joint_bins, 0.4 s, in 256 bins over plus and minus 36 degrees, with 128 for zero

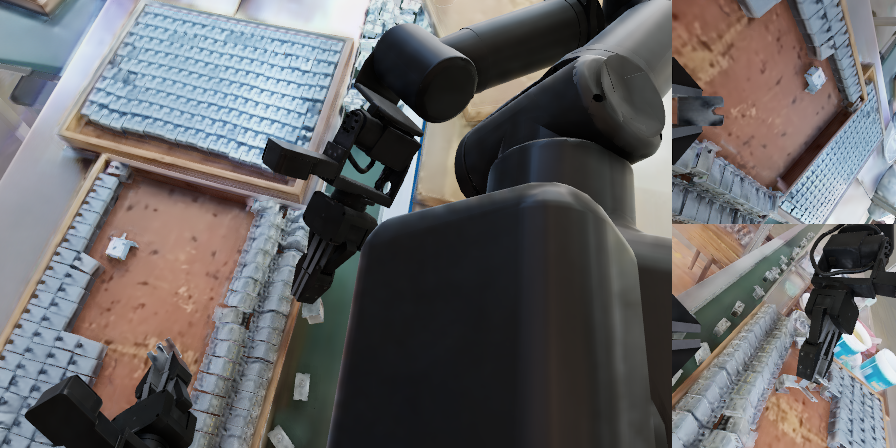R joints 60 -56 -39 -154 -80 45 15, 200 -136 236, 26 81 -52, 64 -55 -54, 5. L joints -101 49 -131 -128 103 2 17, 354 -6 189, 29 -71 -64, -75 -59 31, 21. Camera 124 32 830, 9 -41 -91, -98 -22 0

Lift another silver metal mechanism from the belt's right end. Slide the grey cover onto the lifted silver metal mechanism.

80 137 154 152 128 149 129 0 128 128 128 128 128 128 128 0
